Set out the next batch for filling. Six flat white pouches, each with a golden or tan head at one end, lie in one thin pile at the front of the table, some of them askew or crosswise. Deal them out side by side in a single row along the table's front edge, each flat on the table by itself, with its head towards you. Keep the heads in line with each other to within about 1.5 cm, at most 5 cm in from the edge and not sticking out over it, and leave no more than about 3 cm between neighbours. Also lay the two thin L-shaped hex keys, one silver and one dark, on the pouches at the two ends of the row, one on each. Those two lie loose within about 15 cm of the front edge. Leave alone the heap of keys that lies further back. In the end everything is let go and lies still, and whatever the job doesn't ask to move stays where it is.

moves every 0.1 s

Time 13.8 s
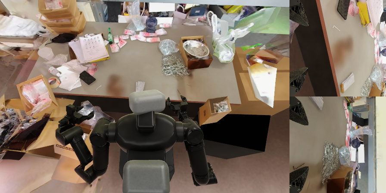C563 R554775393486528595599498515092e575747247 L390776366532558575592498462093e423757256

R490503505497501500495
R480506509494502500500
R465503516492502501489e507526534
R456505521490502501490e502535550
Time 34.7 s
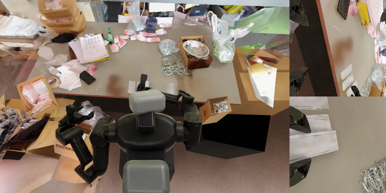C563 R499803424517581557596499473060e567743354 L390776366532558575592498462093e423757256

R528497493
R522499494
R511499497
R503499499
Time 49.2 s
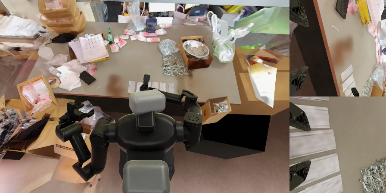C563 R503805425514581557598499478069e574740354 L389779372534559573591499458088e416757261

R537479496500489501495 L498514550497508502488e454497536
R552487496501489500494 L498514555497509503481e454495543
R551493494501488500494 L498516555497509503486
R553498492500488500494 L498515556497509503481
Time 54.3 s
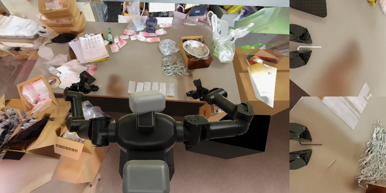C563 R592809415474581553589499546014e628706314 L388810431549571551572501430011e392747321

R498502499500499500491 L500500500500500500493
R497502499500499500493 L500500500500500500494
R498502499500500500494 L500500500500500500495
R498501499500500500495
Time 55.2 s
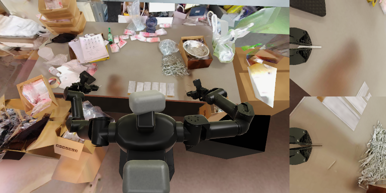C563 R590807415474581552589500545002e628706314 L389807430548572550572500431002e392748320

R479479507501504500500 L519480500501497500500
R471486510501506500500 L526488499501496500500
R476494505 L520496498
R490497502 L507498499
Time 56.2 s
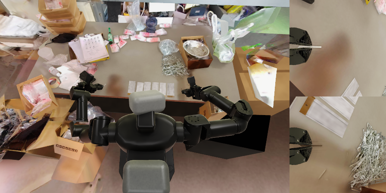C563 R578803418481581555594499535002e627708318 L402803430543572555578501438002e396754314

R456498509501508500500 L551499498501493500500
R451500508500508501500 L559498497501493499500
R453502509500508501500 L559498497501493499500
R462507507500507501500 L560497497500493499500
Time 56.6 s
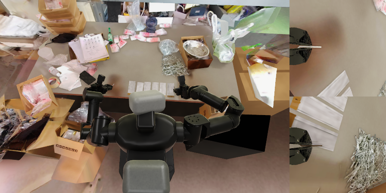C563 R561803422488581558598498522002e622715327 L423803430536572560586501448002e409762311

R469511505500505501500 L559497497500493499500
R485514502 L561496498501493499500
R494516499e494513501 L561497498501492499500
R501511499e497509498 L560498498501493499500
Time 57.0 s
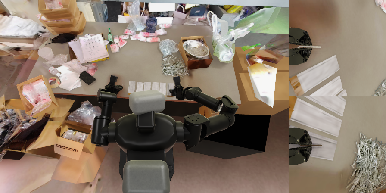C563 R556808422490581558598499519002e619720330 L445803429527572565592502460002e426768311

R499504499 L559499497501494499500
L549504497500495499500
L542509497500496498500
R499501500500500500514 L522514498499497499500
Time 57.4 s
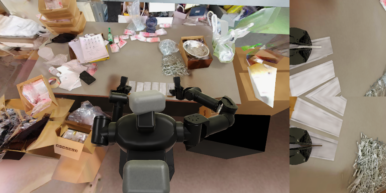C563 R555808422490581558598499518003e618721330 L462805429522571567594501467002e441770311

R499501500500500500514 L511516498e497501495
R500501500500500500511 L501510500e487500498
L496504499
L500500500501500500514
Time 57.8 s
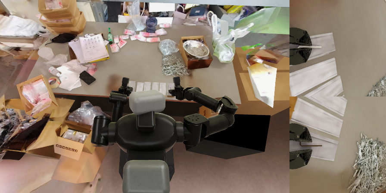C563 R555808422490581558598499519015e618721330 L464808429522571567595501468003e440770310

L501500500501500500515
L501501499500500500512
L501500500500500500505
hold
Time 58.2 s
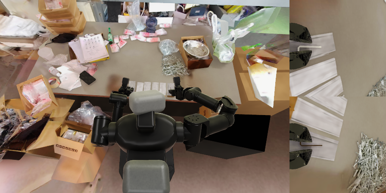C563 R555808422490581558598499518015e618721330 L464809429522571567595501468016e440770310

hold
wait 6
R500489499 L499489499
R500478499 L499478498
R505462495500500500512 L493463494501501500512
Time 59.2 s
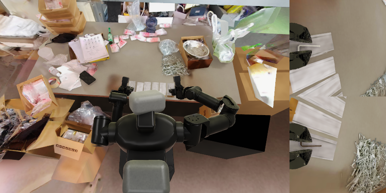C563 R556803421490581557598499518016e620718329 L464803427522572566595500468017e440770311

R508454489500500500512 L488457488501500500512
R510455488502500500520 L484458487502500501520
R509461486502500500515 L486463485502500500515e527500500
R509471486500500499516 L494475483499500500516
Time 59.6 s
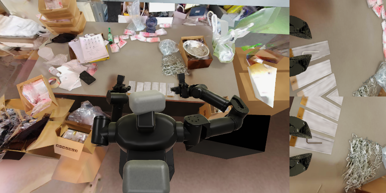C563 R559787415490581558598500518036e625710323 L457789423521570568595502468037e440769313

R506476490500499500510 L497478483498501499510e523499502
R503487496501499500506 L499484488499501499506e512499502
R502495499 L501493495
hold
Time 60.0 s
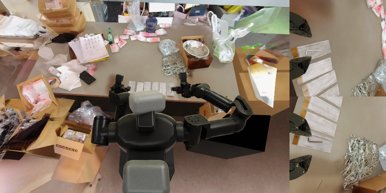C563 R561782414490580558598499519044e626707320 L457784419523571567594501467045e445769313

hold
hold
hold
hold
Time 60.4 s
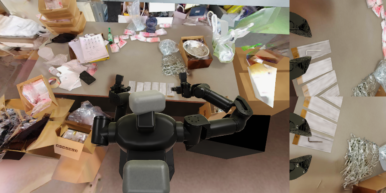C563 R561782414490580558598499519044e626707320 L457784419523571567595501467045e445769313

hold
hold
hold
hold
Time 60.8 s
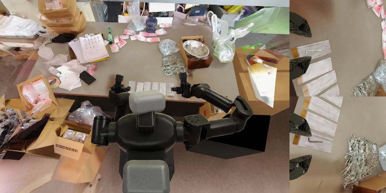C563 R561782414490580558598499519044e626707320 L457784419523571567595501467045e445769313

hold
hold
hold
hold
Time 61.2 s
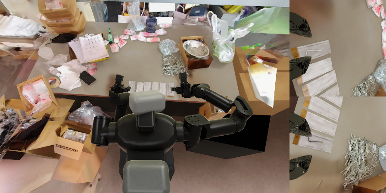C563 R561782414490580558598499519044e627707320 L457784419523571567595501467045e445769313

done
